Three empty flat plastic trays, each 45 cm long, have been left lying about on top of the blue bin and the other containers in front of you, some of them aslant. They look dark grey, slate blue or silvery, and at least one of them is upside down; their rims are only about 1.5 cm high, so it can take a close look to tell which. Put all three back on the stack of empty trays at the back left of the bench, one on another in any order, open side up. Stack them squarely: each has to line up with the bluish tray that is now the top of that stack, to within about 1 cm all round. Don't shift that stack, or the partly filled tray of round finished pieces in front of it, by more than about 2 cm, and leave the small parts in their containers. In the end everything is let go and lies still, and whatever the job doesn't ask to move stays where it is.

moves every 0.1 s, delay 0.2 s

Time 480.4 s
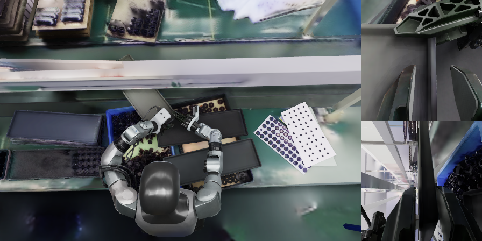C569 R490744351417504556505600500017e536731287 L491745342563566542558496419025e432719292

L500503498499500500495
L500503497499501500495
L500503497499500500495
L500503497
L500503498
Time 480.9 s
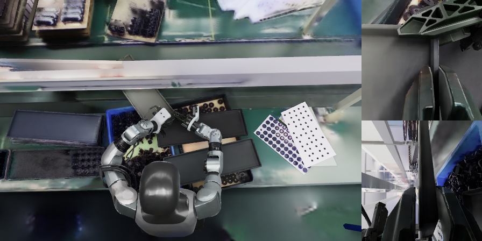C569 R490745351418504556505600500017e536731287 L490745342562565542559496419006e432719292

L500503498
L500502498
L500502498
L500502499
L500502499
L500502499
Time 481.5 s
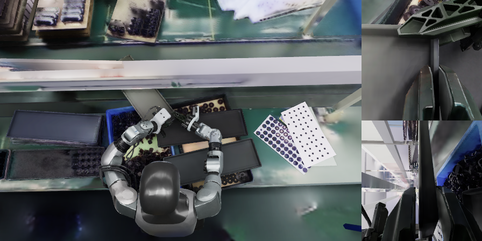C569 R490745351417505556505600500017e536731287 L490745342562565543559497419006e432719292

L500502499
hold
R500499501501500500526
R500499500501500500526
R499501500500500499520
R500504501 L500497501
R500504500 L500496502
R500504500 L500496502
R500503500 L500497502
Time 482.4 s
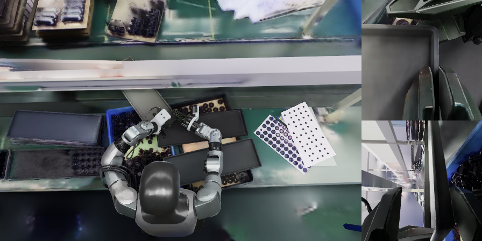C569 R489743351417502556504600502042e536731287 L490747341562567541559495419006e432720292

R500503499 L500497502
R500503499 L500497502
R500502499 L500497502
R500502499 L500497502
R500502499 L500497502
R500502499 L500497502
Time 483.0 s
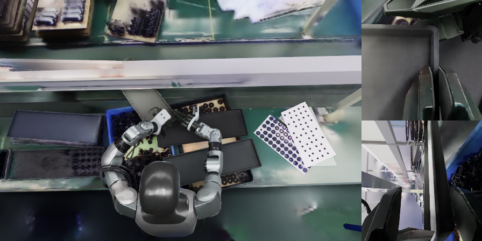C569 R489743352418503557504600502042e536731287 L491747341562567541558495419006e432720292

R500502499 L500497502
R500502499 L500497502
R500502499 L500498502
hold
hold
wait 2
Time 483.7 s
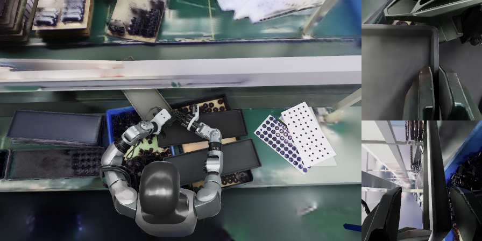C569 R489743352417503556505600501042e536731287 L491746341563566541558495419006e432720292

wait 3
R507500495
R513500491
R523497484501500501506 L489497499500498502495
R530492480501500502506 L477494499501495503495
R524491475507494492500 L457495498502490505495
R513489473514488483500 L444499497501486505495
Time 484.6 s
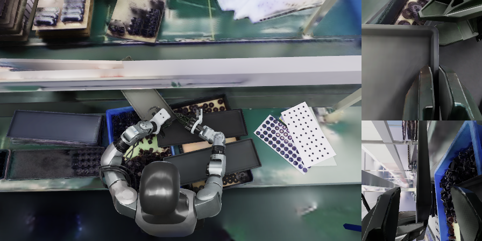C569 R495746347418505556506600500046e539733283 L488745342561567543560496420006e430719291

R497492477518484476500 L436501499502483505495
R485498480517482473500 L437500500502482504495
R481500485518482473496 L437500502502481502495
R482499487519483473500 L436500504503480501495
R485501489519483473500 L435501507503479501495
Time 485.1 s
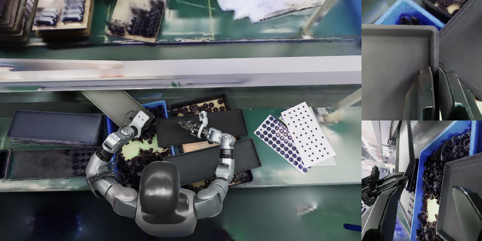C569 R498743337411518542530592525047e546732280 L461746340543570557578503437006e418718281

R486500490519483474500 L435500509503479501495
R489501491519483474500 L433501511503479500495
R490501492519483474500 L430503512503479501495
R492502493519482474495 L429504513503480501495
R493502493519482474495 L428505514503480502495
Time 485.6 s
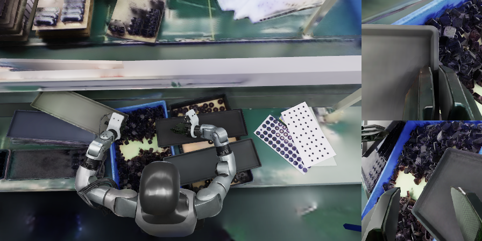C569 R491743332413542526548562561045e548726284 L433747342523569569593505464006e411717269

R496503494519482475495 L434509512502482502495
R496503495519482475500 L441512509501485503495
R498503496519482475500 L460515505500490502495
R498502496519482475500 L472519501498494503495
R500503497519482475500 L485515499498497502495
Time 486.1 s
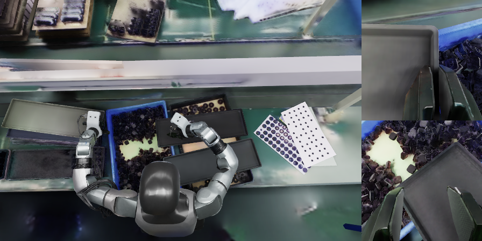C569 R488744328426565517540522589038e547717290 L406749347504565576599506490006e411717268

R500503498519482476500 L491508498498499502495
R501503499520483476500 L495505497
R501503499520483475500 L496505496
R501504500518485477500 L496505496498499502495
R501506500515488480500 L496505496498499502495
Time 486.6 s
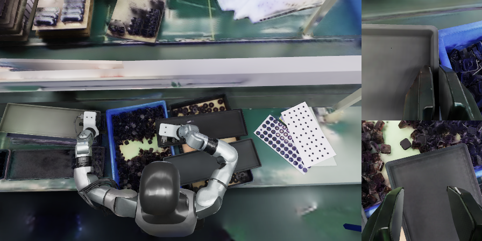C569 R486745325447583520510483598038e544708294 L402752348502566576600506493006e412718270

R501507501511492486500 L497504497
R502505503509495490500 L498503497
R502501506506499495500 L498501498
R501497508505501498500
R501495509504502500500
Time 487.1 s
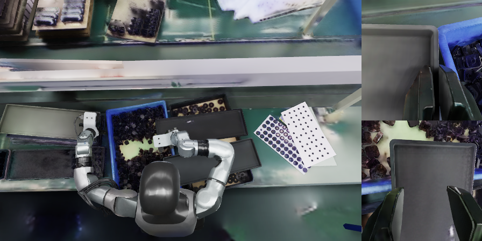C569 R487748322464590526486467593038e540703296 L402753347501567575600507493006e412718269

R500495508503502501500
R500494508503502501500
R500494508503502501500
R500495507502501501500
R499496505
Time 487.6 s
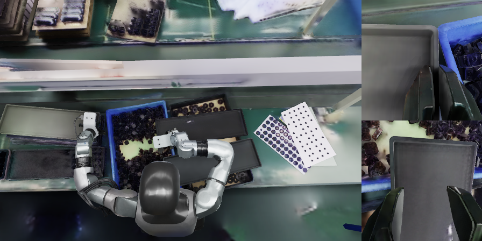C569 R487748322465590528485465593038e540703297 L401754347500567574600507494006e412718269

R499497502
R500499501
R501500500
hold
hold
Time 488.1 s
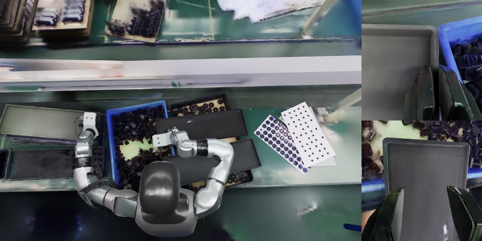C569 R487747324465589529485464592038e539703297 L401753347500567574600507494006e412718269

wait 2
R499508497497500500500 L499505501500500498495
R498515493493500500500 L499509501499500495495
R496523489489500499500 L499511501499500495495
R495527487486500499500 L501513499499500496495
R495529486485500499495 L501511499
R496529485485500499495 L502510500500500498495
R497527489490499499500 L501508500
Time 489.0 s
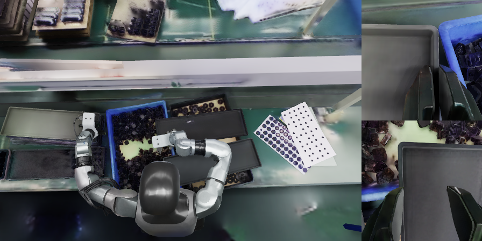C569 R485754320465592518486476596037e538707297 L401756347503567574600503494006e412719270

R498526494495499499500 L501507499499501498495
R499522498 L501505499
R499518499 L502505499
R499512499 L503503500
R499509498 L503502500
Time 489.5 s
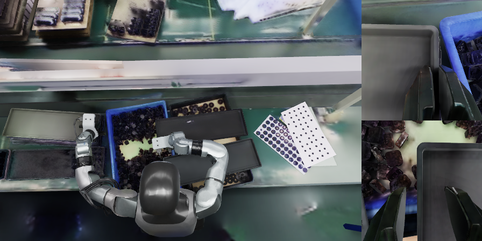C569 R485765318467594508486487598034e536712297 L400758347504567574600501494006e413720270

R498505497500499500466 L502502500500500499517
R499504497500499500466 L501501500500500499517
R499503497499499500482 L501502499499500499512
R499502497 L501502499
R499502497 L501502499
